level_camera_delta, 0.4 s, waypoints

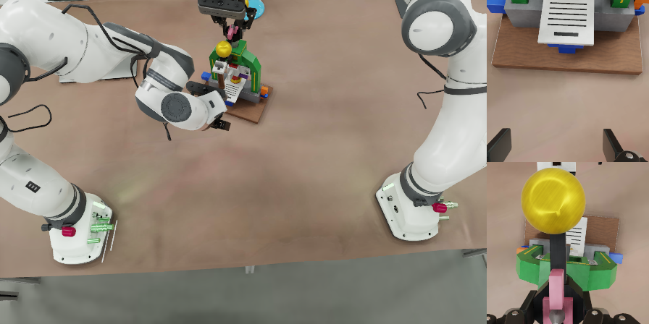R -38 750 769, 1 100 1, -96 1 27, 47. L -116 954 576, 15 89 43, 95 0 -33, 87. Camera 1057, -1 91 41, 100 1 0

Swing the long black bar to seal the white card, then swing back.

R500500501499403500460 L500500500500500500501
